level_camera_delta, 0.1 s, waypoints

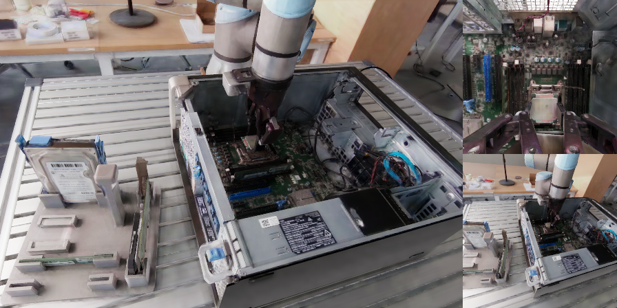R 107 419 457, 0 100 1, -31 -1 95, 42. Camera 492, 9 72 69, 99 -12 0

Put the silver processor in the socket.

R505514506501499500489
